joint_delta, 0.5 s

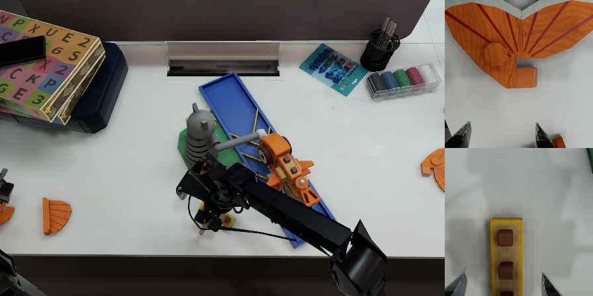R joints 48 118 96 -52 -2 -13, 303 40 61, 13 23 -96, 88 -48 0, 53. L joints 40 110 88 -61 -5 -37, 292 562 72, 2 15 -99, 98 -22 -1, 45. Camera 5 1 938, 47 2 -88, 0 -100 -2

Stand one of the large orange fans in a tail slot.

R502502501494500499501 L534536545500500528499
